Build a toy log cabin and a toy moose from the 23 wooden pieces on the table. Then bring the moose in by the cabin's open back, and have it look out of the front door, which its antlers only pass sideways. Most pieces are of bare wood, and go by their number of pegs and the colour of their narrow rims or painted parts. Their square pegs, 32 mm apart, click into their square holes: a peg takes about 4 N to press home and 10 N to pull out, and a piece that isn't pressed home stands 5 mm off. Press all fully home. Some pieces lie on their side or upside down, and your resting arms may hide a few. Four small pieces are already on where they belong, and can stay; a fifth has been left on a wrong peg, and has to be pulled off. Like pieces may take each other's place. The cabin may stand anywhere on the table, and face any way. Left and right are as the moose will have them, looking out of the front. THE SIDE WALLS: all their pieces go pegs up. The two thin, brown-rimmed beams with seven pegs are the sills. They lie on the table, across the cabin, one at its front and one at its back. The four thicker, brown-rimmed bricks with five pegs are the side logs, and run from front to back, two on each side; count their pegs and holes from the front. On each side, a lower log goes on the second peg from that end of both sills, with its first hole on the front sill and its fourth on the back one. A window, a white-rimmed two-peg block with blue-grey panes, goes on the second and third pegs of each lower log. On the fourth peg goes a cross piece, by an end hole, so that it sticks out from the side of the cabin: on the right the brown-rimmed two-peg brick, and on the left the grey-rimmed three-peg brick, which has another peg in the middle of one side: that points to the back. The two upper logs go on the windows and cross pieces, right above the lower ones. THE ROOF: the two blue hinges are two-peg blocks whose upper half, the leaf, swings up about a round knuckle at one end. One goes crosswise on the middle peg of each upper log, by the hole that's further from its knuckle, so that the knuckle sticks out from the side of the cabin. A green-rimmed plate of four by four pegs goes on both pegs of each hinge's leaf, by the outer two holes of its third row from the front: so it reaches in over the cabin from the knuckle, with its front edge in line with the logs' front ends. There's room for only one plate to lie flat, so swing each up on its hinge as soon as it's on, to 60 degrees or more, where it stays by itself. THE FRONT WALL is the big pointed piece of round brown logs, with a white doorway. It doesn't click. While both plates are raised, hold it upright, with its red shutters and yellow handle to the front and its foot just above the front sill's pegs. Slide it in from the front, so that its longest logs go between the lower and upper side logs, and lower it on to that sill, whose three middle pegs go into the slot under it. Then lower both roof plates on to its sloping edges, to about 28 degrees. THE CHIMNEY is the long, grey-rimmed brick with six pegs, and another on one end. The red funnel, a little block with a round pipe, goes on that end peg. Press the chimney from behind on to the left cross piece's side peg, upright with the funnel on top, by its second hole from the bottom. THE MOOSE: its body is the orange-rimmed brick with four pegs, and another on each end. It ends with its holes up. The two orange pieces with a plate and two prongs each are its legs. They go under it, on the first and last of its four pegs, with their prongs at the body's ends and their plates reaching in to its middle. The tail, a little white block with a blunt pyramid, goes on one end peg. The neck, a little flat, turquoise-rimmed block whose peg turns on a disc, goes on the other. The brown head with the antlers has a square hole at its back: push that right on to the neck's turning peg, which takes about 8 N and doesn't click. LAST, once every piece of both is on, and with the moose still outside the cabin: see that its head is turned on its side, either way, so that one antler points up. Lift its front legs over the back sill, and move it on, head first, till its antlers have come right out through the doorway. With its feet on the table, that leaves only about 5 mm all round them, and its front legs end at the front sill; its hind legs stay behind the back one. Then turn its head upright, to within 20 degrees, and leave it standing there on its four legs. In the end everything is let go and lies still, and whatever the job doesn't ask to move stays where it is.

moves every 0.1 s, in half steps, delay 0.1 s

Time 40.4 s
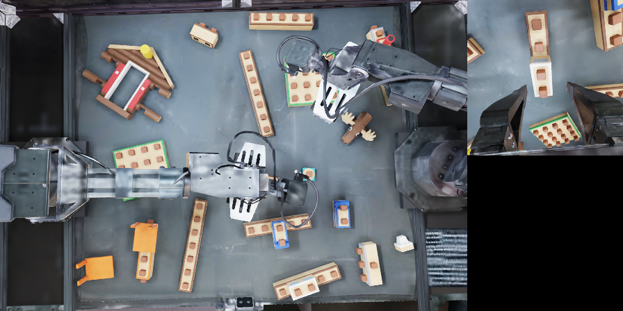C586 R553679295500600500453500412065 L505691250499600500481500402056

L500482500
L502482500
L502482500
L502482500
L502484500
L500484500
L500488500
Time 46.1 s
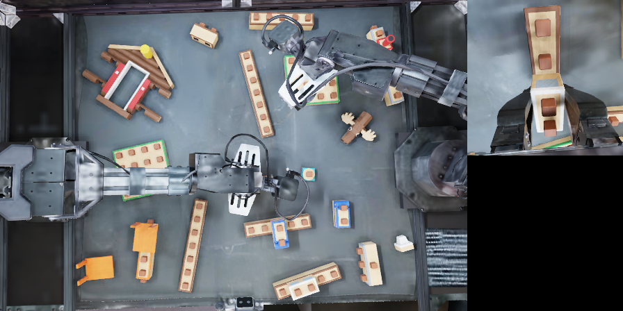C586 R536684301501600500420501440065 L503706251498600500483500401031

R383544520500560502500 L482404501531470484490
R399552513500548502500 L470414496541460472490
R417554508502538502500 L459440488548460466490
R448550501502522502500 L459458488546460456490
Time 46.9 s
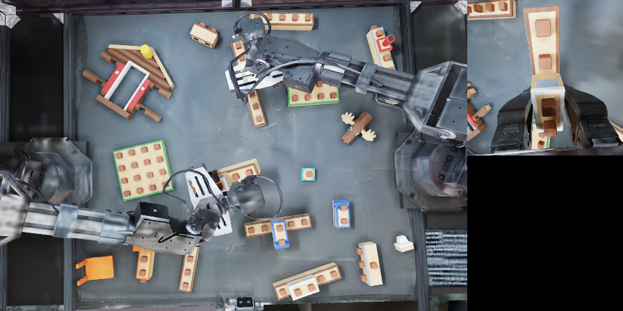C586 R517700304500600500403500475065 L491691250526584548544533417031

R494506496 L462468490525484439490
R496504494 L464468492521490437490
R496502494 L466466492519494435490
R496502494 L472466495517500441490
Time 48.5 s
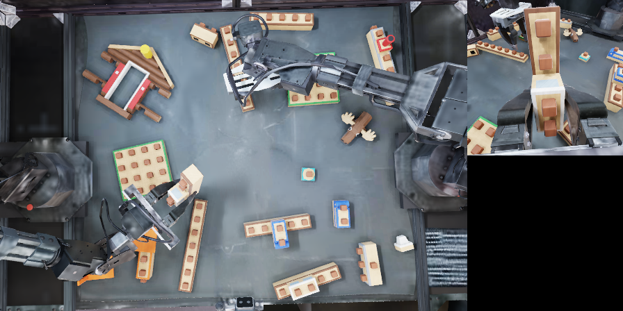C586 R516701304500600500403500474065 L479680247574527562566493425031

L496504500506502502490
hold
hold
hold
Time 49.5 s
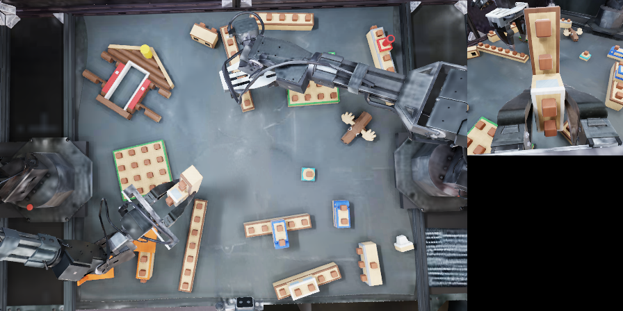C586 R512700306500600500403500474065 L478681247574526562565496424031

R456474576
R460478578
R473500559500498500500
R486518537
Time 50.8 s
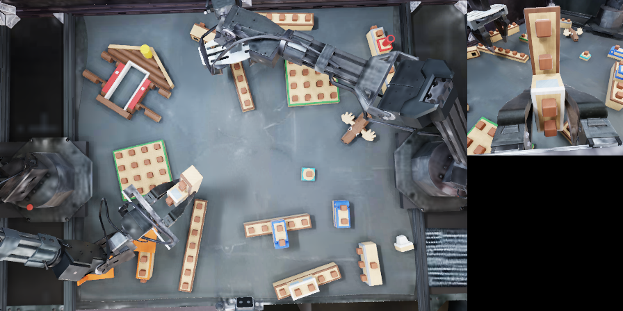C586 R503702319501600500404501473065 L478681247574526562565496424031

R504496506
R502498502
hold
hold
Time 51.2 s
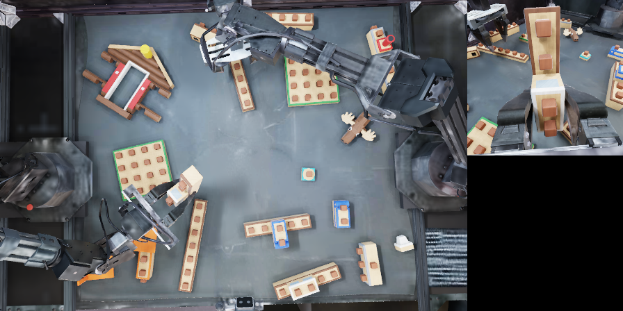C586 R504702320501600500404501473065 L478681247574526562565496424031

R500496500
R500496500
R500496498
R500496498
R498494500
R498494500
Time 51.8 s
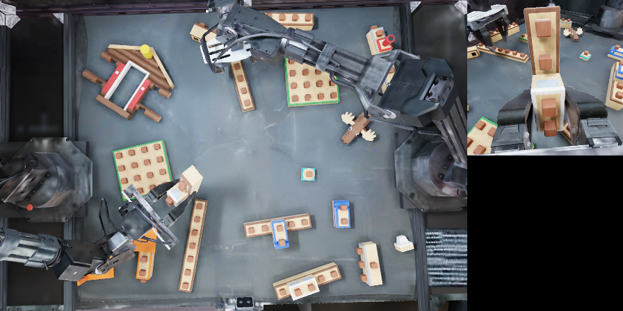C586 R504702320501600500404501473065 L478681247574526562565496424031

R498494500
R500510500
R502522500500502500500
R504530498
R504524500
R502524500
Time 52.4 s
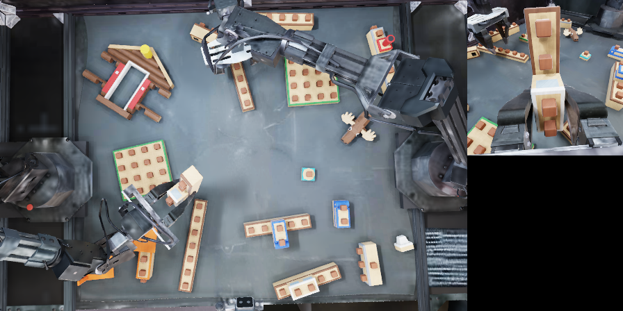C586 R504705320500600500404500473065 L478681247574526562565496424031

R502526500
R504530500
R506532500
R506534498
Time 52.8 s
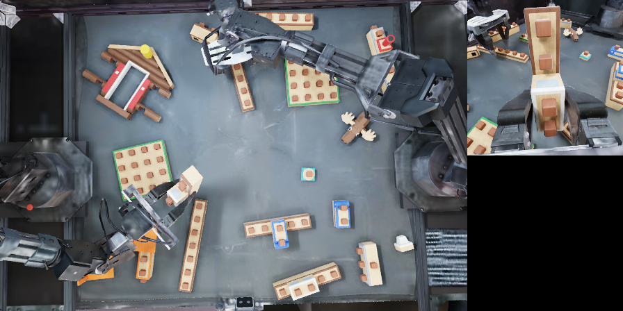C586 R504706320499600501404499473065 L478681247574526562565496424031

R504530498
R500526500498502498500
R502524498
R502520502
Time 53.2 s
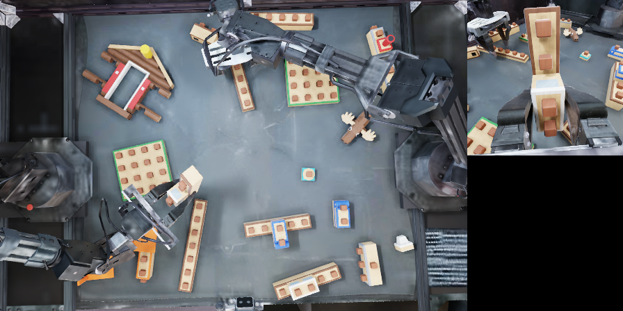C586 R503707320498600501404499473065 L478681247574526562565496424031

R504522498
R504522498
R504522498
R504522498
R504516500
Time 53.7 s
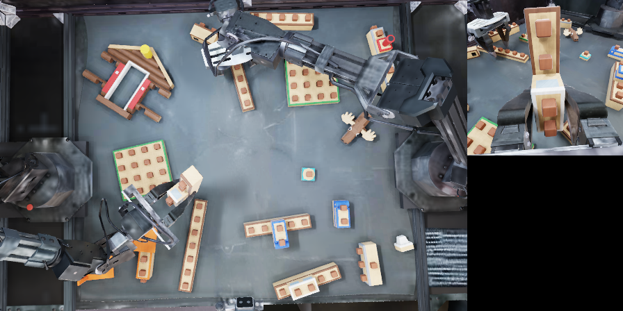C586 R504708320499600500404499473065 L478681247574526562565496424031

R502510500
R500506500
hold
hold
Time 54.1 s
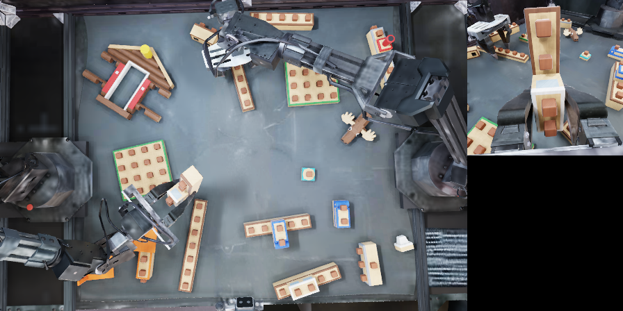C586 R504710320500600500403500474065 L478681247574526562565496424031

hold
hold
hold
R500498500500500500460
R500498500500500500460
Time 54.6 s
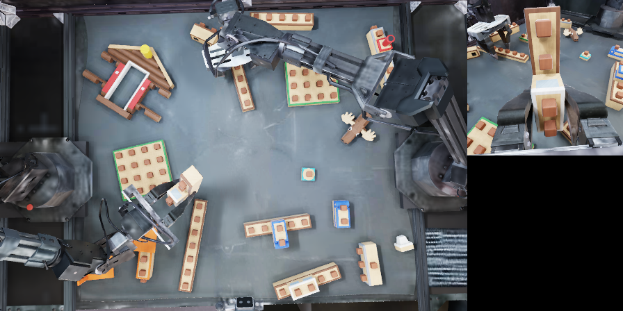C586 R504710320500600500403500474052 L478681247574526562565496424031

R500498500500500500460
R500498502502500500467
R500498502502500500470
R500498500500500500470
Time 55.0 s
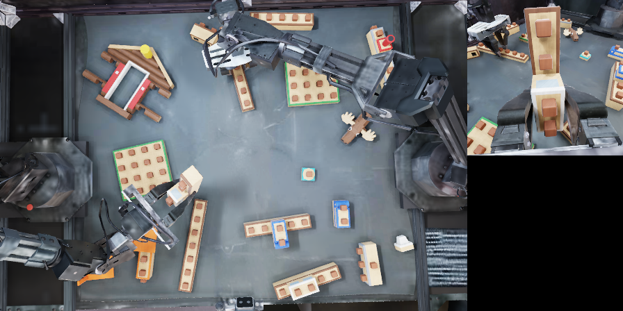C586 R504710320500600500403500474031 L478681247574526562565496424031

R500498500500500500470
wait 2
R498476500
R500458500
R502434470500504502490
R501414438502508504490
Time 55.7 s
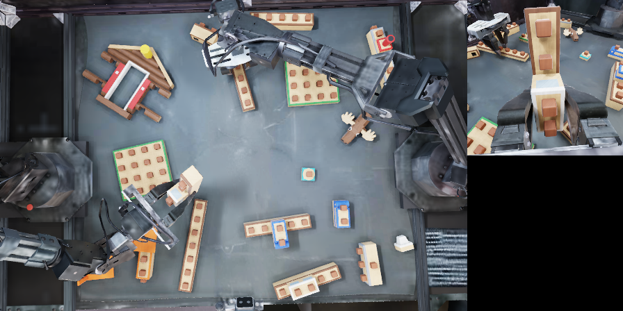C586 R505707319502600499403502476031 L478681247574526562565496424031

R509418396502510504490
R515436361502510502490
R524460345500510502490
R534472346500510502490
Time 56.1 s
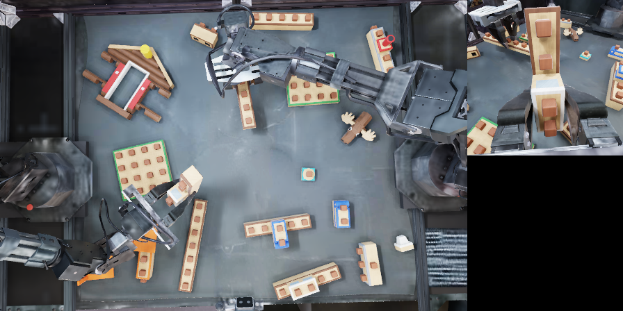C586 R508697300501600499401501486031 L478681247574526562565496424031

R545490356500512502490
R553504362500512502490
R550524386500510502490
R545536408500508502490
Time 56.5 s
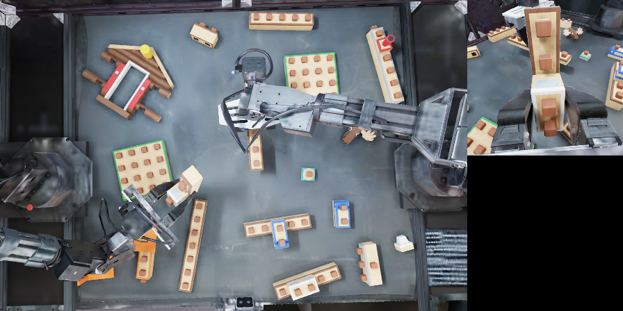C586 R515697277500600500400500495031 L478681247574526562565496424031

R529544447
R517546473
R509542486
R509540488
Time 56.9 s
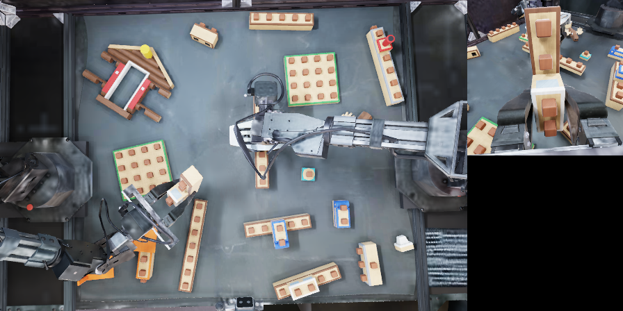C586 R518704272498600500400498498031 L478681247574526562565496424031

R509532488
R509524488
R509516488
R508516490
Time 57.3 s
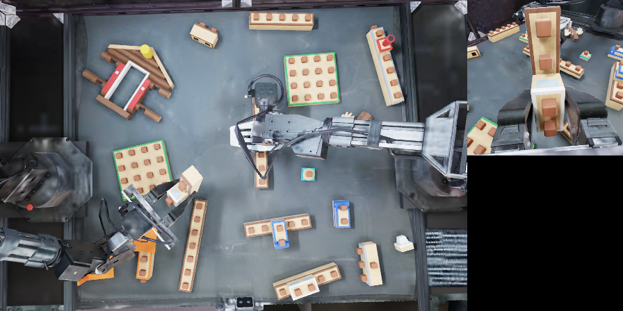C586 R518706272498600500400498498031 L478681247574526562565496424031

R511516489500498494490
R509516488
R508510492
R504506494
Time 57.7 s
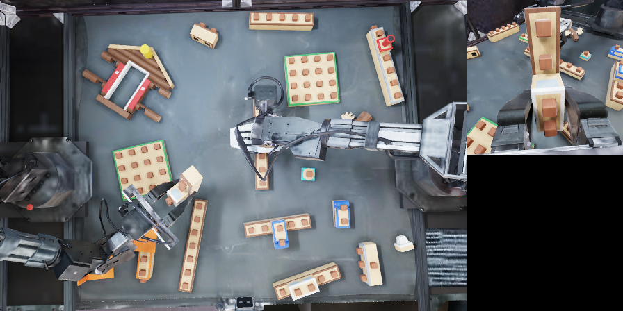C586 R519707271499600500400499497031 L478681247574526562565496424031

R502504498
hold
hold
hold
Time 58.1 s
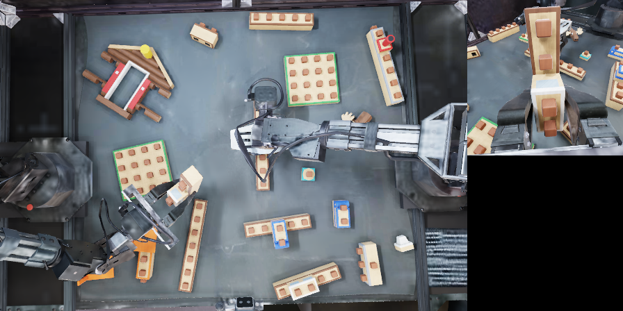C586 R519708270500600500400500497031 L478681247574526562565496424031

hold
R502504500
R502508502
R502510500500498502490
R502512500
R500508500
R500508500
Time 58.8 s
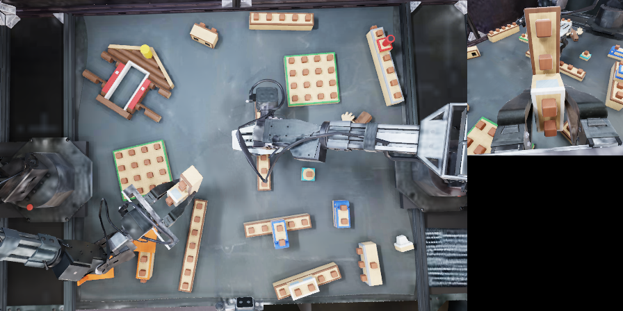C586 R520710270500600500400500497031 L478681247574526562565496424031

R498506500
hold
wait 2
R498502500500498500515 L507492518500504496490
R500502500500498500515 L514484535498506494490
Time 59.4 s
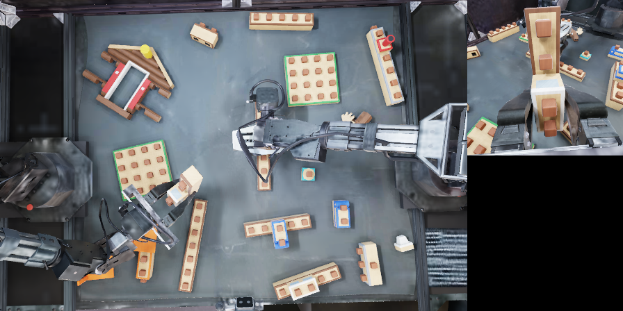C586 R520710270500600500400500497031 L479681247575525561564497423031

R498502502500498500513 L518470571496512492490
L519462595497518490490
R500474500 L499468602494528496490
R500452500 L479482593494536506490
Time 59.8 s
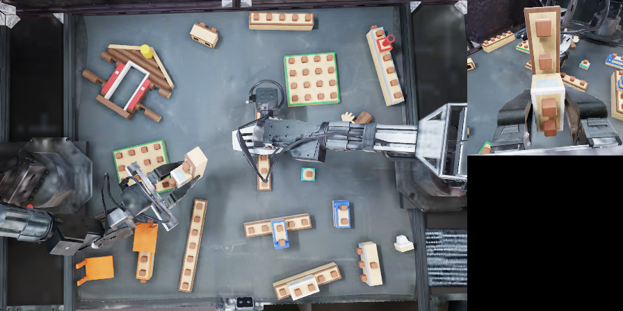C586 R520710270500600500400500496044 L481676261582523551554492416031

R477416483494504504506 L453510564491538520490
R450386465488508509505 L434534539492536532490
R421392432475514513510 L437544515494528534490
R402410409467516514508 L446542505496520530490
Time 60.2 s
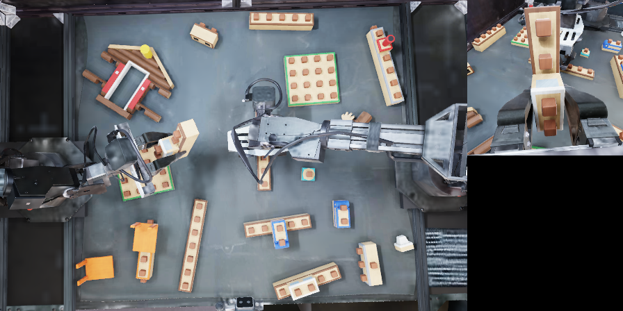C586 R515698265499600493400499500051 L472679270587538532537494407031

R393438392461516512512 L460534502497512522490
R394460383459514510508 L468528500497508518490
R396476379458512506506 L482518503497502512490
R398482375456512506500 L492508504498500506490
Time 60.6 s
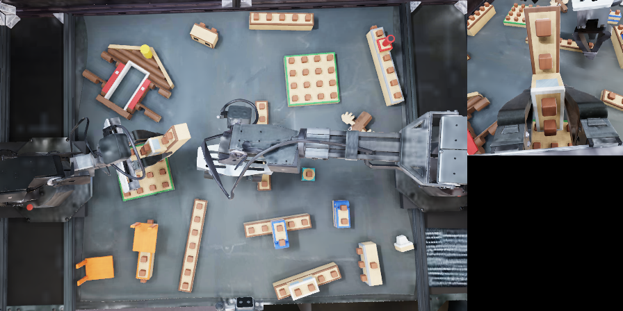C586 R497691246493595471401495509063 L465683269584548525531497405031

R406494373456510504500 L500504504
R410502371458508504500 L502502506
R430518388466506500500 L502502506
R447528405472504501500 L500504506
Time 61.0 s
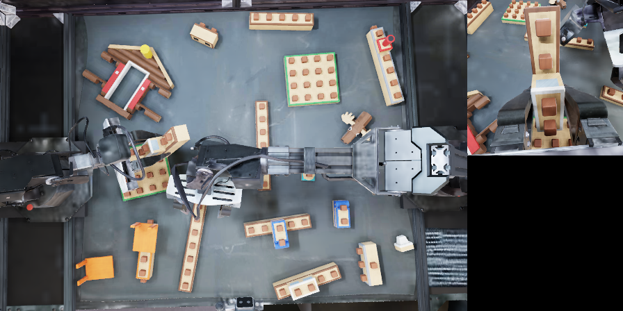C586 R482695225490586450401498515064 L465683269584548525530497405031

R467530436482504499500 L502502504
R478528459490504501500
R483518471496504502500
R487510479
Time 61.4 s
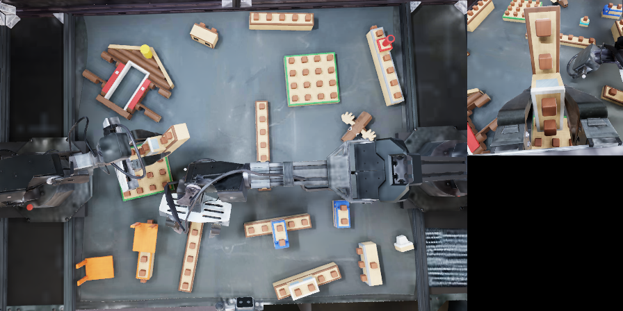C586 R479704217492583445401501516064 L465684269583549525531497405031

R489496483 L502496500
R491486490 L502496500
R490480496 L502496502
R490478497 L502496500
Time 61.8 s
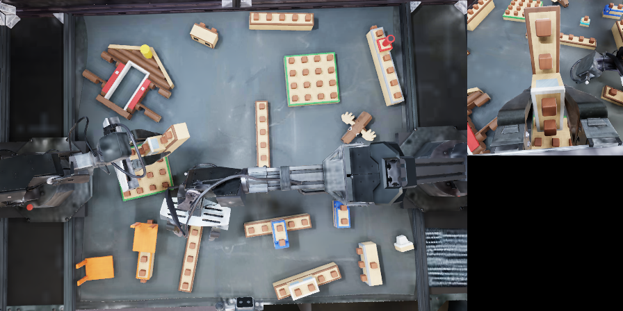C586 R479706215492583445401501516064 L465684269583549525531496405031

R490480497 L502496500
R492480498
R496488498
R496488500
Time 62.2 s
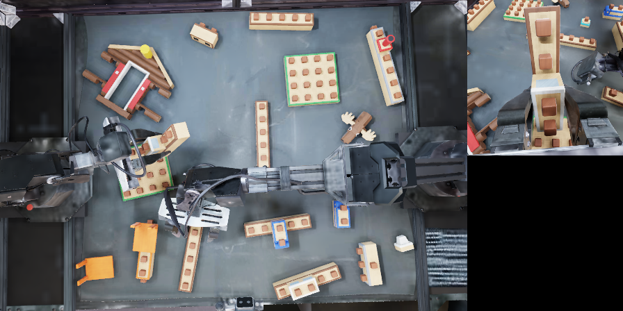C586 R478705215491582444401501517064 L465684270583549526532496405031

R498490500
R500494500
R500494500
R500494500
R500494500
R500494500
R500494500
R500496500
R500496500
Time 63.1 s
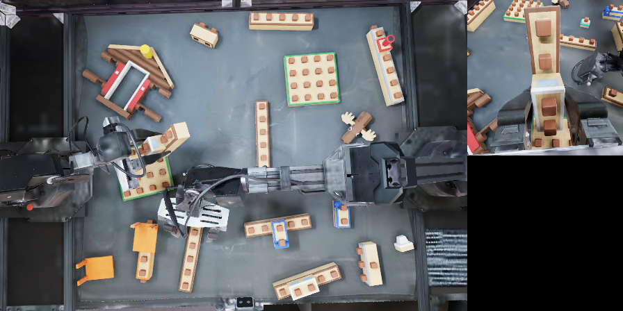C586 R478704215490582444402500517064 L465684270583549526531496405031

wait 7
R499510488500498500500
R499518478
R499518476
R497526476
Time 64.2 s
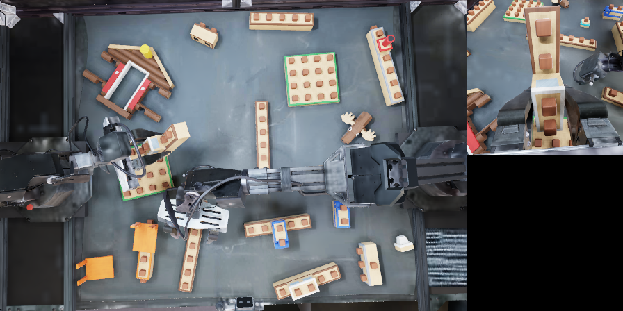C586 R478704213490582444401499517064 L465684270583549526531496405031

R497534482
R497536486
R499538488
R499536488
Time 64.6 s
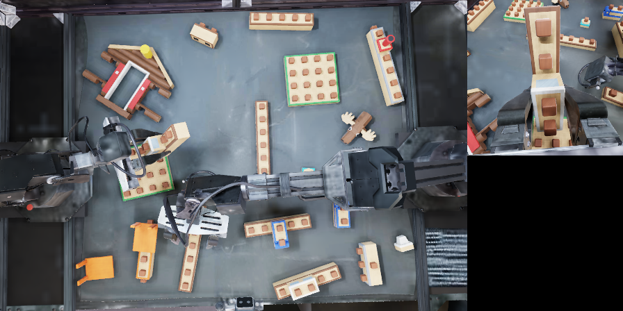C586 R477706210490582444401499516064 L465684270583549526531496405031

R499536486
R499536486
R496532492
R496528498
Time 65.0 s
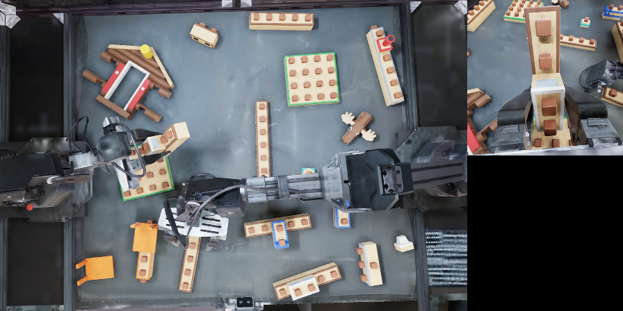C586 R477708209490582444401499516064 L465684270583549526531496405031

R498526502
R500524500
R500522500
R500524502
R500522500
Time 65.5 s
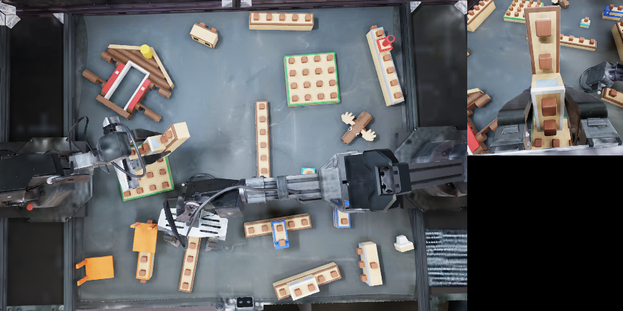C586 R477709209490582444401499516064 L465684270583549526531496405031

R500518500
R498508502
R500506502
R502506502
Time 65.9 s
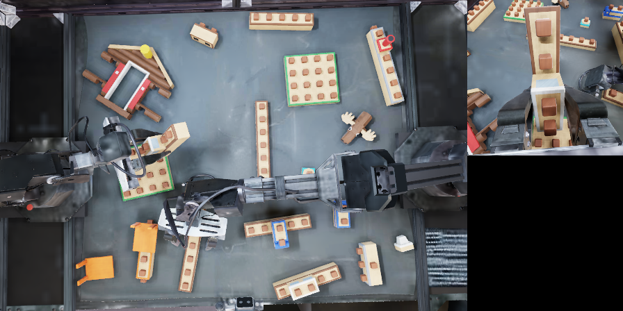C586 R476710209490582444401499516064 L465684270583549526531496405031

R502504500
R502504500
R502506500
R502504502
R502504502
R500504502
R502504500
R502504500
R502504500
R502504500
R502504500500500500460
R502502500500500500460
R500504502500500500460
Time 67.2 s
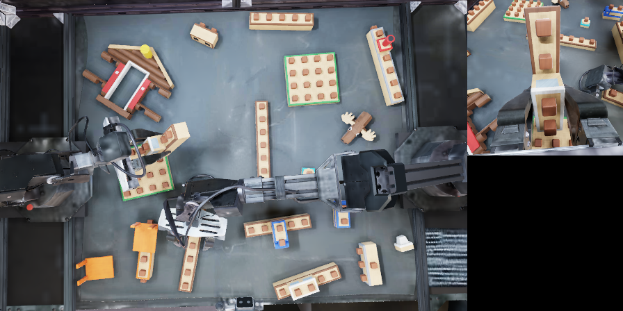C586 R477710208490582443401500517032 L465684270583549526531496405031

R500504504500500500468
R500502504500500500470
R500504504500500500470
R500502502500500500470
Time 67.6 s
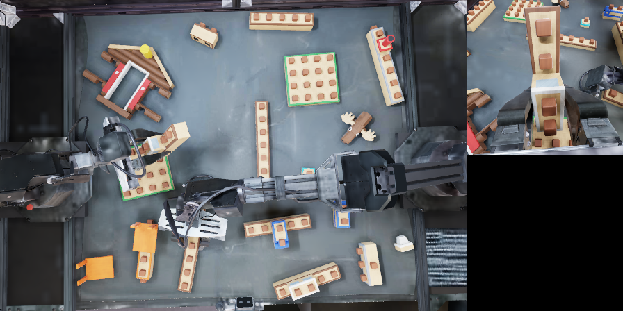C586 R477710208490582443401500517031 L465684270583549526531496405031

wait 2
R502478502
R502454500
R519422525502496502490
R534386548502492504490
R550374581502494506490
R563382607502498506490
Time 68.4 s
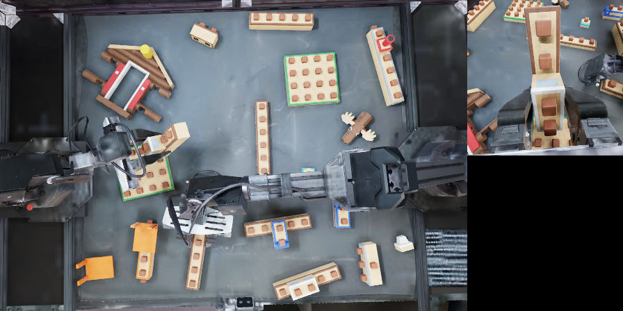C586 R483702214495583445401502512031 L465684270583549526531496405031

R578410622502498504490
R588428623502498502490
R594444619500496500490
R596454617500494500490
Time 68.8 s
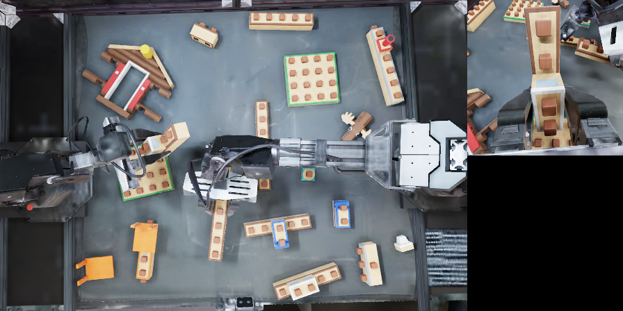C586 R499693235498584446401504510031 L465684270583549526531496405031

R580480624498494500490
R564498629496494502490
R508522619494492504490
R461538606494490506490
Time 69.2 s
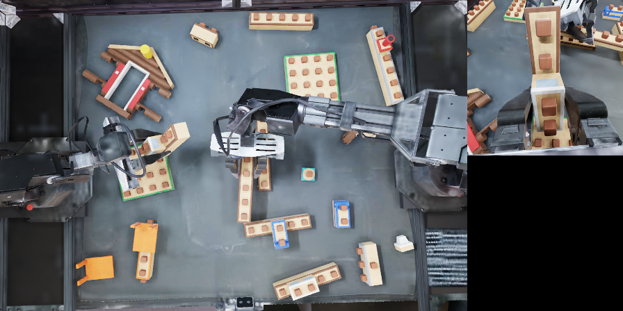C586 R510695257501584445400504504031 L465684270583549526531496405031

R428544574496490506490
R421534550496490508490
R436524529497492510490
R455520516498494508490
